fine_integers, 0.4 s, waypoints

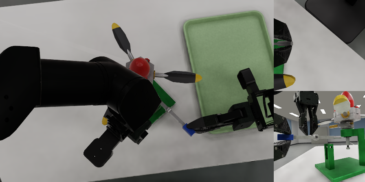R 322 -107 112, -12 99 -3, -6 -4 -100, 14. L 322 54 121, -1 2 -100, 74 68 1, 13. Camera 151 55 1082, 28 -3 -96, -10 -99 0
32155,-10730,11223,-16021,-463,1430,1391,32160,5365,12072,-12573,-28628,-201,1281

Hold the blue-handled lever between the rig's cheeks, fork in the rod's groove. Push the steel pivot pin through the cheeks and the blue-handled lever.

32125,-10755,11190,-16015,-413,1432,0,34174,4439,10062,-13494,-28235,19,8
